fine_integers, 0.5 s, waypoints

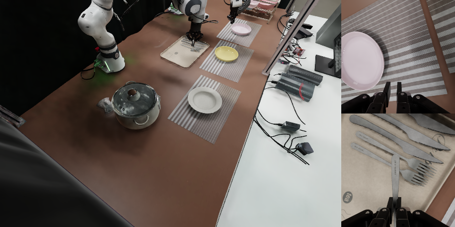R 414 -67 81, -1 -3 -100, 92 39 -2, 8. L 581 343 123, 11 26 -96, -33 -90 -28, 14. Camera 825 -1094 762, -28 47 -84, 86 52 0
41360,-6664,8103,17258,26158,-509,815,58070,34302,12294,-28217,5040,-907,1447

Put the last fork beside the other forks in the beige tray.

36377,-4701,6852,9590,29874,-51,8,60141,38902,8979,-27619,6130,-967,1386
